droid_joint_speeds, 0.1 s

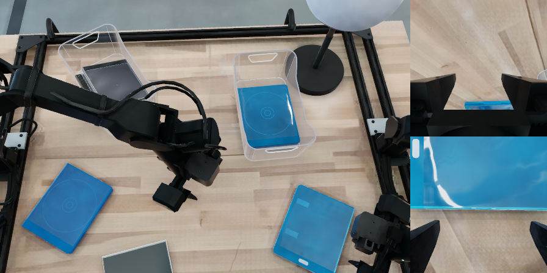R joints 70 95 56 -54 17 99, -227 -329 56, 15 28 -95, 88 -47 0, 79. L joints -6 119 83 -29 12 24, -84 -6 55, -24 -38 -89, 84 -53 0, 65. Camera -309 -14 808, 41 -1 -91, -4 -100 -1

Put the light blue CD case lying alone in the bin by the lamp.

[0.03, 0.17, -0.18, 0.33, 0.00, 0.03, 0.01, 0.00, 0.00, 0.00, 0.00, 0.00, 0.00, 0.17]
